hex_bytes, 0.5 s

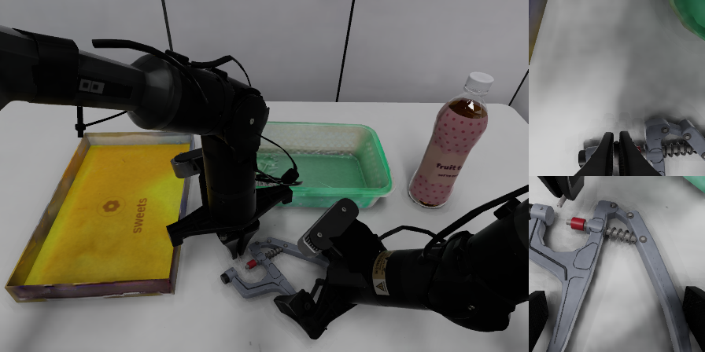R 63 428 260, -54 72 44, 64 1 77, 98. L -37 411 296, 0 100 -2, 88 1 47, 3. Camera 445, 1 68 73, 100 -1 0

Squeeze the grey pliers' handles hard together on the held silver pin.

8008008008008008000027E880482A800800800FFF
